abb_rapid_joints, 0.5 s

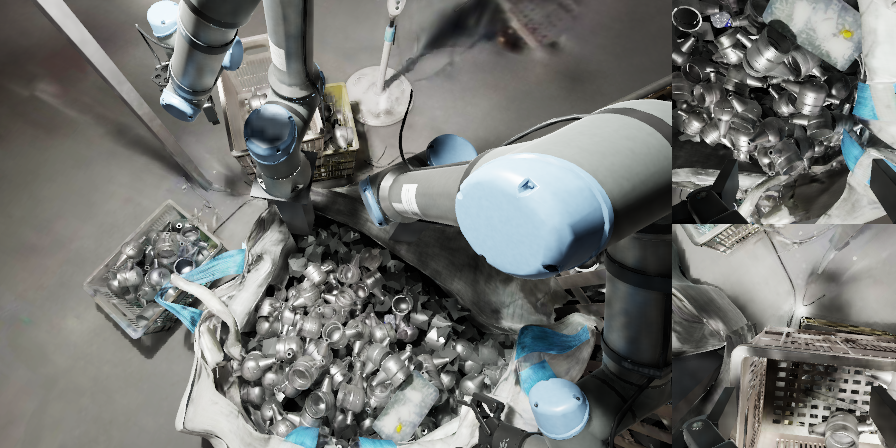R joints -191 -85 -152 -32 94 -41, -169 -456 699, 5 -3 -100, -87 -50 -3, 87. L joints -54 -115 -107 -64 69 -53, 542 309 728, 1 -43 -90, 100 1 0, 88. Camera 368 6 1542, -28 -5 -96, -16 99 0
T_ROB_R: MoveAbsJ [-190.9,-85.5,-151.7,-31.9,93.6,-41.5], vmax, fine, tool0;
T_ROB_R: g_MoveTo 87.4;
T_ROB_L: MoveAbsJ [-54.5,-115.2,-106.5,-63.9,69.4,-52.7], vmax, fine, tool0;
T_ROB_L: g_MoveTo 87.6;

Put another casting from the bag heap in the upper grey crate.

T_ROB_R: MoveAbsJ [-158.2,-87.9,-154.0,-27.7,93.5,-28.6], vmax, fine, tool0;
T_ROB_R: g_MoveTo 87.6;
T_ROB_L: g_MoveTo 87.4;
